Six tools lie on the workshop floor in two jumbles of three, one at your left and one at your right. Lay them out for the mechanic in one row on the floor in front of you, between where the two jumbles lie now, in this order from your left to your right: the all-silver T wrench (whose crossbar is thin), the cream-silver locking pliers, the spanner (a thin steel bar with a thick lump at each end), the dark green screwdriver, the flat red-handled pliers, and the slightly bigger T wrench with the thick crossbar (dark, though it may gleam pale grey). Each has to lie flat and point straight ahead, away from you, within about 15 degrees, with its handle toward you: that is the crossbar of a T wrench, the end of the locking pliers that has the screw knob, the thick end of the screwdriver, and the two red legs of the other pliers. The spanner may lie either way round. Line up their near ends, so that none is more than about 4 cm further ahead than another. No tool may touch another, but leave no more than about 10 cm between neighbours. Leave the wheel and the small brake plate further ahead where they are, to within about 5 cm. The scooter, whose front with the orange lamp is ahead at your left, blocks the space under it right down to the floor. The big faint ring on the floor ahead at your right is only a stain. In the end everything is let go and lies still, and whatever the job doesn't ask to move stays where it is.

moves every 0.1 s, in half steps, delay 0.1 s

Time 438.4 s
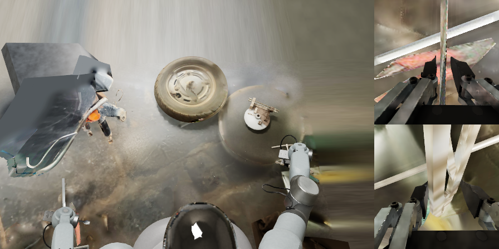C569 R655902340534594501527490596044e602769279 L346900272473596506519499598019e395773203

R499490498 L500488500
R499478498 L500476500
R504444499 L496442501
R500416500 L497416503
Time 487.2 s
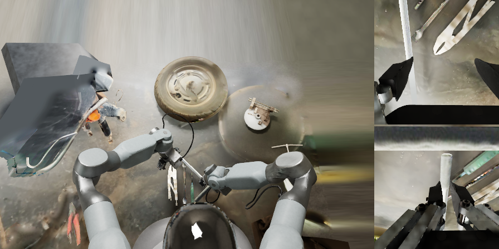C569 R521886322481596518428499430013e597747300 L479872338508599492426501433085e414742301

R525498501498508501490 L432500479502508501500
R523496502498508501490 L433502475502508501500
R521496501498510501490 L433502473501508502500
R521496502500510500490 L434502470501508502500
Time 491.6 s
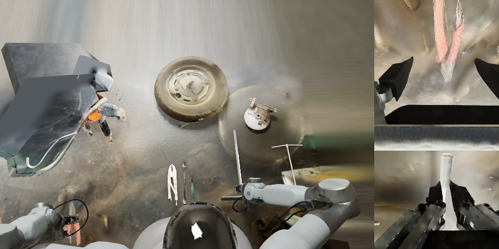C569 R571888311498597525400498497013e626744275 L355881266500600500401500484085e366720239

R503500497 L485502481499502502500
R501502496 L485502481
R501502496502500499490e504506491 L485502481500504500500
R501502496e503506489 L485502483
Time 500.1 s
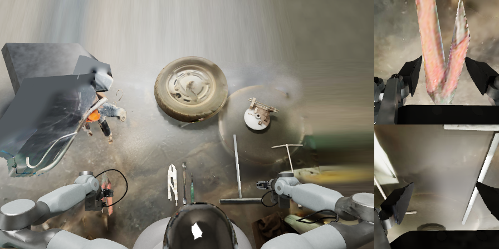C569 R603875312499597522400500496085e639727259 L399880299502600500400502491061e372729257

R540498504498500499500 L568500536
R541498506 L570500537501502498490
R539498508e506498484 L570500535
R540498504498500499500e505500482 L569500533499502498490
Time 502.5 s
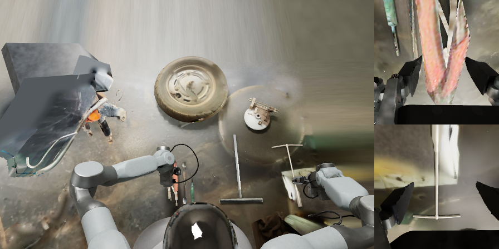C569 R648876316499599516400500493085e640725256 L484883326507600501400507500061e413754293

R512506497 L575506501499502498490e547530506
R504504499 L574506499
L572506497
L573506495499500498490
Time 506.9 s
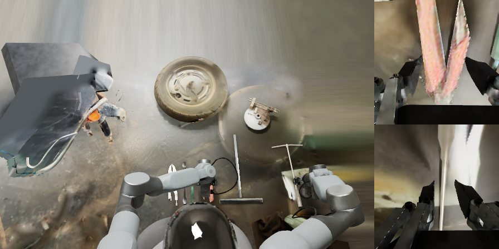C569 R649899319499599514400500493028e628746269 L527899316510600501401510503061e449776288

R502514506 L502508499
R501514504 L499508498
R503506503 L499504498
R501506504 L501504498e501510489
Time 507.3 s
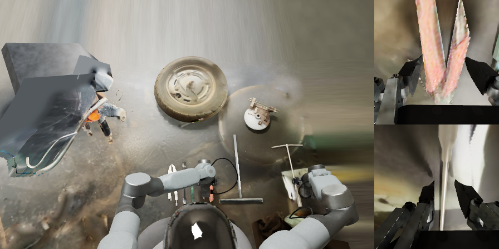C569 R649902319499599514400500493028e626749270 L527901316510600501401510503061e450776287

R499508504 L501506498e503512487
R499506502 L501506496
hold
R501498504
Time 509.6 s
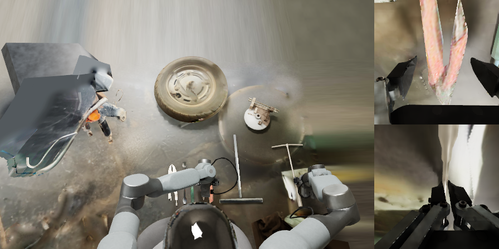C569 R649900319499599514400500493008e628746269 L527898315510600501401510504075e447776287

R485402504 L490404501
R462402504 L479402498
R464442506 L485442498
R481482505 L501480498e488502495
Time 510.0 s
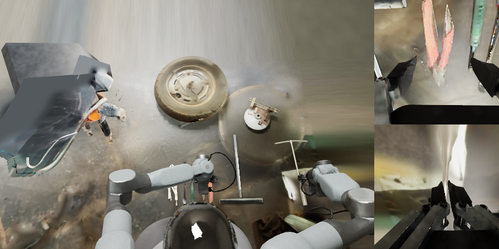C569 R647882319500599514400501493008e636731263 L524880316510600501401510503075e437772290

L500500494e500508492
R504498499 L497504497
R504498499 L496504499
R504498501 L496504499
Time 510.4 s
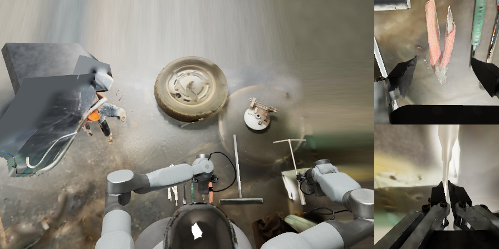C569 R645881320499599515400500493008e637730262 L525879316510599501401510504075e436772289

R504498501 L494504502
R504498501 L494504502
R504498501 L496502499
R504498501
R504498501 L496502499
R504498501 L496502501
L496502501
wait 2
R482498501500494500493 L490498503499490498465
R461498502500488500493 L483496505497482497465
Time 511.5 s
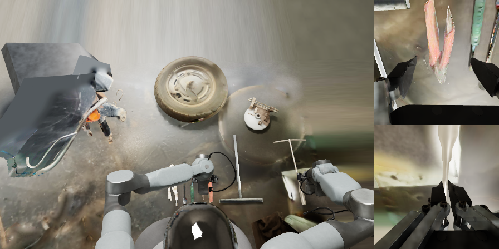C569 R645881320499599515400500492008e637729262 L524879316511599501401511502071e435772289

R435496505498482501493 L479492506495476495474
R425496506498478501493 L481488507497472495491
R418496510499476502493 L477486508497470495500
R417496508499476502493 L478488504494470493500
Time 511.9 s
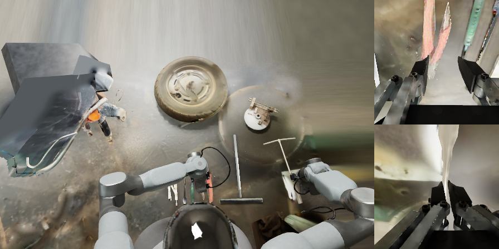C569 R635880321498599514402501479008e637728263 L519877318513599501402513484041e429773286

R419496507498476501493 L477488506494470493500
R419498505498476501493 L477488506494470493500
R417498506499476502493 L477488508494470493500
R419498505499476502493 L477490508494470493500
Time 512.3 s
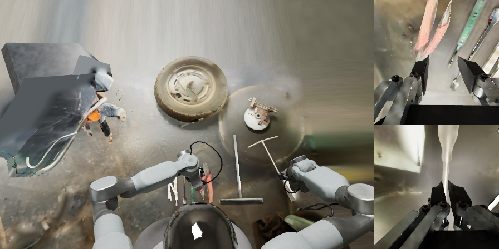C569 R620879322497599512407501463008e636728266 L514875320517598500409516461040e423773282

R421498507498476501493 L477490508494470493500
R419500507498476501493 L479490508494470493500
R419500507501476502493 L479490508494470493500
R421500505501476502493 L477492508492470494500
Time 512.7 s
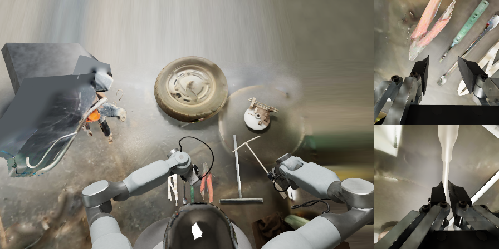C569 R606878324495599510415501448008e633729271 L509873322521598501421518441040e417774278

R422500504499478502493 L475492509492472494500
R419500505499476502493 L476492511492472494500
R421500507499476502493 L475492509492470494500
R420500503499476502493 L478492510492470494500
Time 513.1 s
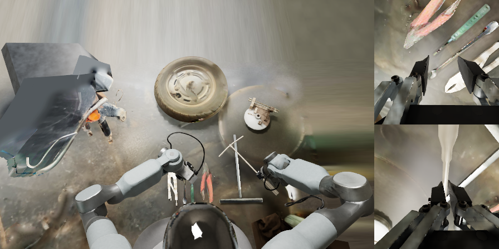C569 R592879325493599509424501435008e629730277 L503871324525597500436517425040e412774274

R422502504500476500493 L477492508492470494500
R420502503498476501493e463500547 L476492511492470494500
R421502505499476502493e460498550 L473494509492472494500
R421500507501476502493 L476494511492472494500
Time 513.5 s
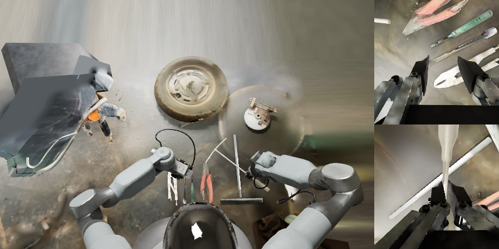C569 R577879326492599507436500423008e623732285 L498870326529596500455514412040e409775269

R424502504501476502493 L476494511490470492500
R422502502499476502493 L476494511490470492500
R424502504499476502493 L470498512490470494500
R425504506501476502493e447498548 L472498510490472494500
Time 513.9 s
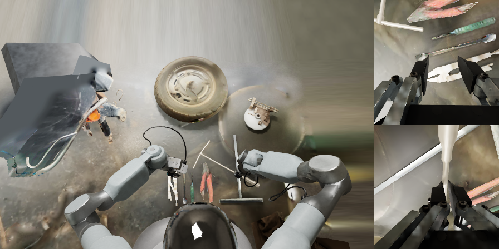C569 R563879327490599505450499413008e615732293 L493869329534594500475509403040e406776265

R425504506501478502493e443496549 L472498512490472494500
R427504507501476502493 L472500512488470495500e500512475
R427504507501476502493 L477502508491476496500e502512479
R427506505501476502493 L486500504493484496500
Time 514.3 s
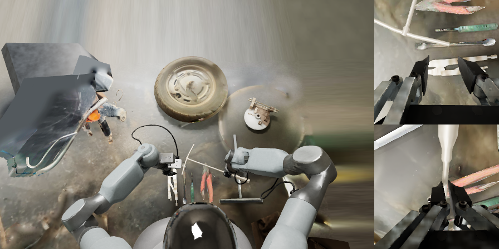C569 R547880329488599503467499406008e603733302 L486869331537593500498501400040e404777261

R425506506501476502493 L494500502497492497500
R425506506501478502493e435500534 L495500503
R425508506501478504493e430500533 L500502500
R433508506501478502493
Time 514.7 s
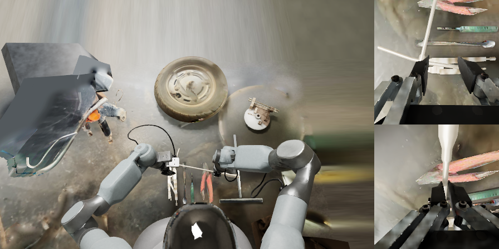C569 R534882330486599502481499402008e593734307 L485869332538592501501500400040e404778259

R457506503500486500493
R464504504501488502493
R463506502501488502493
R462506498501490502493
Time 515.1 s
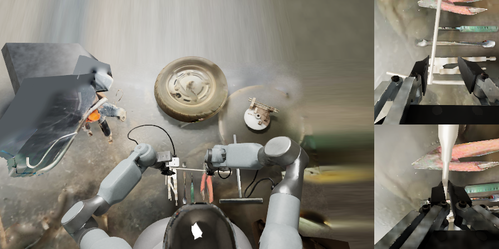C569 R525883332486599501493500400008e584734310 L485869332538592500501500400040e404778259

R468506496501492502493
R474506495499492502493 Le509508494
R478506496498492501493 Le509510494
R480506495
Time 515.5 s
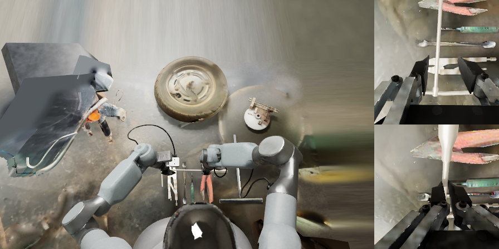C569 R520883332485599501497500400008e580735311 L486868332539592501501500400040e405778259

R480506495501494502493
R479504493499494502493
R481504493
R486504495e499512496
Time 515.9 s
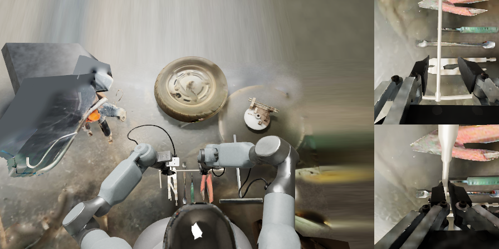C569 R518884332485599500501500400008e578736312 L486868332539592501501500400040e405779258

R490502494e505512495
R494502493
R495502495
R494502493
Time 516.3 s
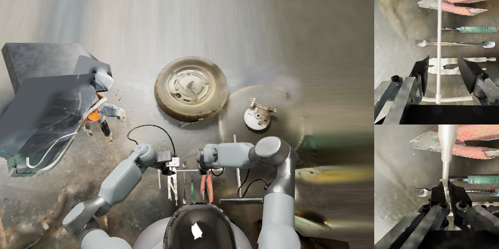C569 R517884332484599500501500400008e578737311 L485869332539592501501500400040e406779258

R494500493
R494500493
R494500493
R495500495
R495500495
R497502495
R497502495
R497502495
R497500497
R497500497
R497500497 L506518500500500500490
R495500497 L515536502500500500490
R495500497 L516546500498500501492
R497500497 L513544501
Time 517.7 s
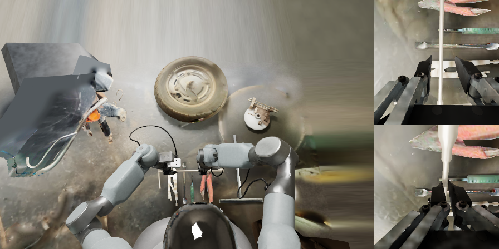C569 R517884332484599500501500400008e578737311 L488873332539592501501500400032e408780259

R497502497 L505530503
R497502497 L505524503
L505522505
L507522502
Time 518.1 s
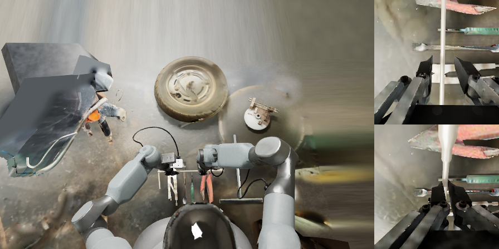C569 R517884332484599499501500400008e578737311 L490879332539592500501500400030e412782260

L503518503
L503514503
L503512503
L505514503
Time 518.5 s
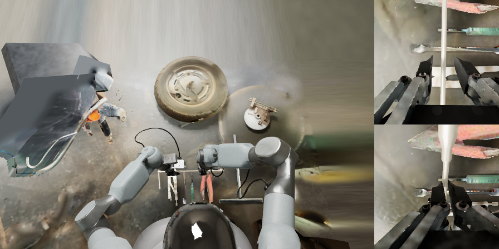C569 R516884332484599499501500400008e578737311 L491883332539592500501499400030e414783261

L502510501
L501506502
L501508504
L501506504e510506497
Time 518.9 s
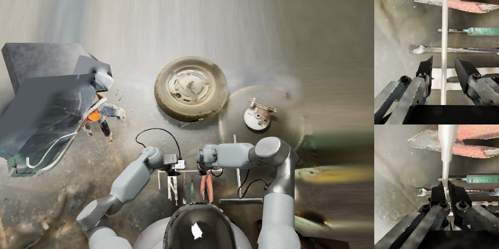C569 R516884332484599499501500400008e578737311 L492884333539592500501499400030e415784261

hold
hold
hold
hold
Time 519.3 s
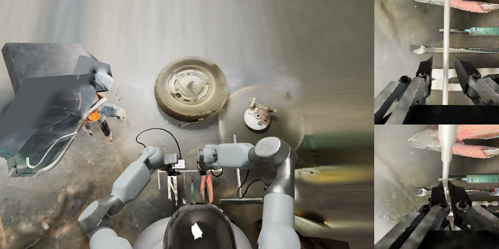C569 R516884332484599499501500400008e578737311 L492885333539592500501500400030e416784260

L500500500500500500470
L500500500500500500470
L500500500500500500481
L501498502500500500493
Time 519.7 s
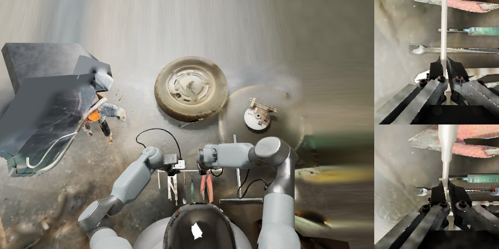C569 R516884332484599500501500400008e578737311 L492885333539592500501499400008e416784260

L501498502500500500493
L501498502500500500493
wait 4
R502498499500498500540
R502496499500498500540
R505480503502500499540
R508466508502500499540
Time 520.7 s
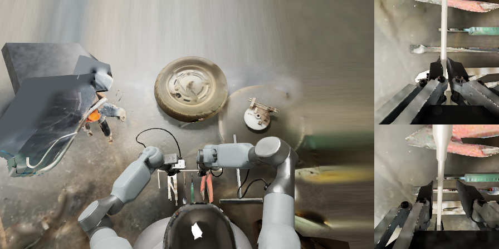C569 R516883331484599499502499400045e579735312 L491885333538592500501499400008e416785259

R513448509502502499535 L485496500506484498493
R512436507502502499524 L471490500511470495493
R515456508502506499511 L462490492511466493493
R517480508501510498500 L469488492510466491493
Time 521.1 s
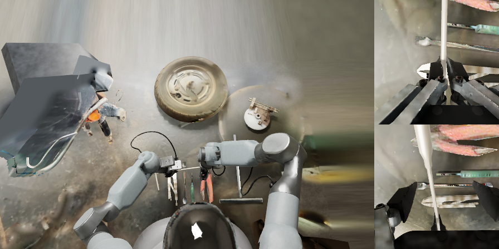C569 R518874331484599499501500400079e583730312 L487884334539592510516504401008e413785252

R528492505501516498500 L471486493509466489493
R529488509501518498500 L464490491508466490493
R533488508501518496500e518482497 L462492492506466490493
R529486509503518497500e512478499 L462494492506464490493e509510419
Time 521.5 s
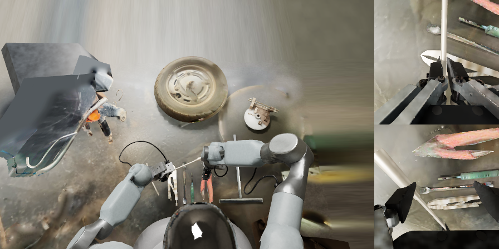C569 R522872331486599501490499400080e588728311 L479882333540588526541509409008e409787236

R534488510503518497500 L462496490503464489493e516510421
R536490505501518496500 L463498487503464487493
R533488508503518497500 L458498491501464489493
R529488509503520497500e508476500 L460500488497464490493
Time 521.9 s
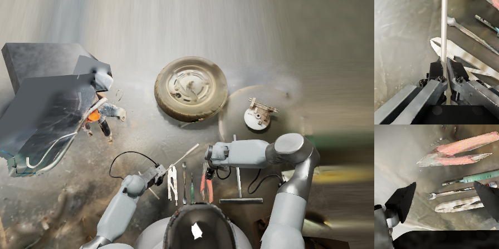C569 R528869331488599503478501403080e591725310 L470882331538584539564507424008e412788221

R531488506501520498500e501470504 L460500488496464493493
R532488512503516497500 L460502488494464493493
R535488507503518497500 L461504488492464494493
R535488507503518497500 L461504488491464496493
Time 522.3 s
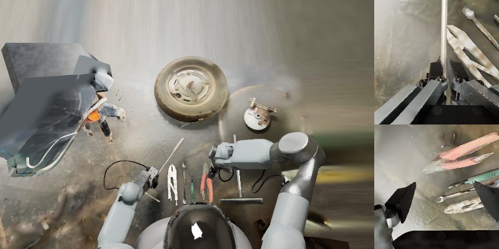C569 R535867331491599506463502407080e594721309 L459883328529584546584500446008e419790210

R531488506503518497500e504474501 L463504487489466499493
R531488508503518497500e499468504 L464506489489466499493
R534488510503516497500 L464508489490464501493
R533488506503518497500 L465510485488464503493
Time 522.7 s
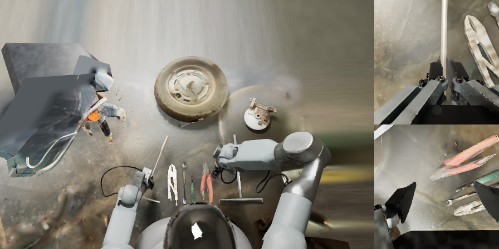C569 R539865331492599508453503412080e596718309 L452885326519587545595496468008e424791207

R535488507503520497500 L466518480486470508493e416472541
R531486506504518499500e508476498 L471522485488468508493e472492526
R531488508504518499500e502472499 L479540485491474505493
R531490508503514497500 L482548488495480503493
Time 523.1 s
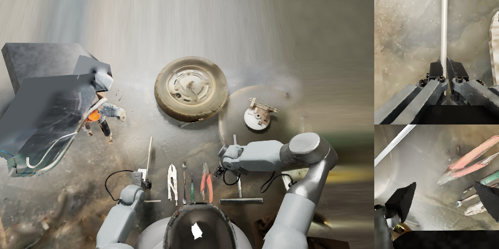C569 R546863332495599511440505420080e600716307 L444890323503591540600499495008e413788212

R522492506501510498500 L487538491497486503493
R522492506504512499500 L493532496498494501493e485496523
R524492506504512499500 L496528501e471492531
R522492504502512499500e502484499 L491528498
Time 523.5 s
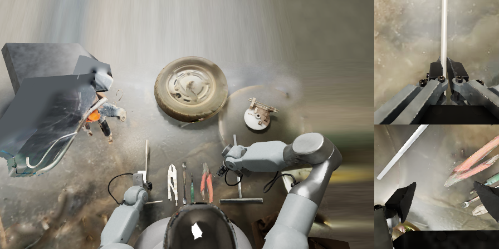C569 R549862331496599512434507425080e601714306 L443897322501592539600499501008e415789214

R513492509502508499500e491482505 L499518496
R517494510503506497500 L499512498
R518494505503508497500 L501508502e477492523
R520494505501510498500 L500512500e474490528
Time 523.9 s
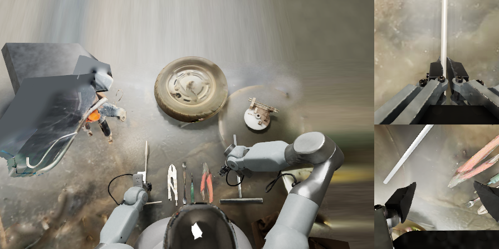C569 R552861332497599513430507429080e602712306 L443900322501592539600499501008e413789217

R518494505502510499500 L496510501
R519492507504508499500 L499510498
R519492507504510499500 L500510500
R512494507502506499500 L502508499e484494519
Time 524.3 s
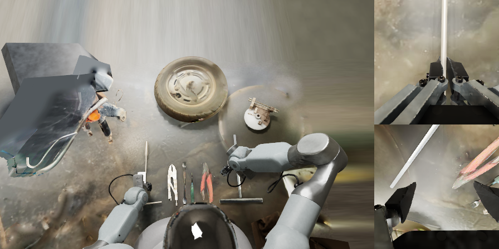C569 R555860331499599514426508433080e604711305 L442902322500592539600499501008e410788220

R506496507 Le482492517
R504498507 L496500501
R504498507
R504498507
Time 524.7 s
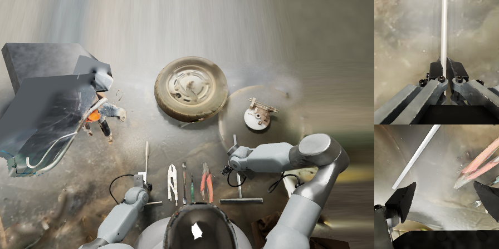C569 R555859332499599514425508435080e605711304 L443903322500592539600499501008e409787222

R504498507
R504498507
R503498505
R503498505
R503500503
R503500503
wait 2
L500500500500498500515
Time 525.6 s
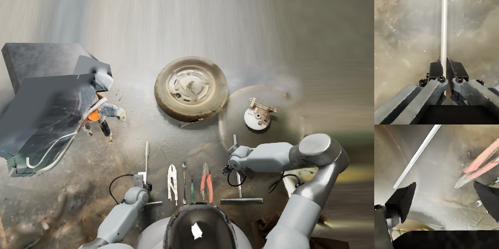C569 R555859332499599514425509435080e605711304 L443903322500592539600499501008e409787222

L500500500500498500515
L502500499500500500513
L501502496498500501505
L501502496
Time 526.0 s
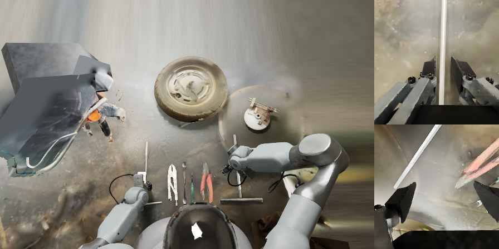C569 R555859332499599515425509435080e605711304 L442902322500592539600500501022e409787222

L503502495
L503502495
L503502495
L503490495
L501478498
